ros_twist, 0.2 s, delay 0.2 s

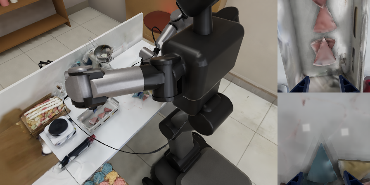R 302 59 47, 14 26 -95, 91 -41 2, 47. L 339 386 121, -1 0 -100, -100 -7 1, 34. Camera -276 610 1011, 45 -44 -77, -70 -72 0

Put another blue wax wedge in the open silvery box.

right_twist: {linear: {x: 0.006, y: 0.005, z: -0.023}, angular: {x: -0.01, y: 0.00, z: -0.02}}
right_gripper: {position: 0.041}
left_twist: {linear: {x: 0.000, y: 0.000, z: 0.000}, angular: {x: 0.00, y: 0.00, z: 0.00}}
left_gripper: {position: 0.034}
